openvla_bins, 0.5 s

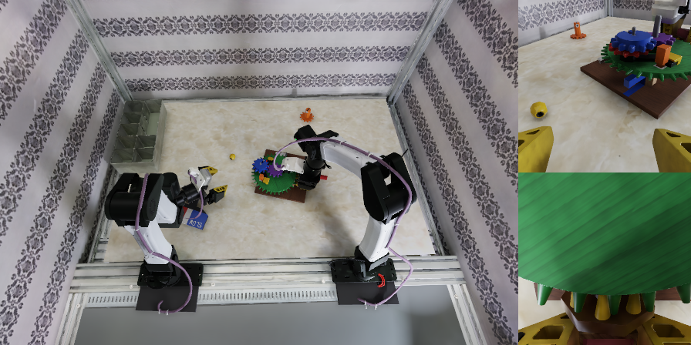R 165 31 1023, -9 48 87, 23 -84 48, 30. L -136 25 993, 82 -39 42, 55 74 -40, 65. Camera 957, -1 -50 -87

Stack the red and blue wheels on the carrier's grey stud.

128 128 128 128 129 127 52 128 128 128 128 128 128 178
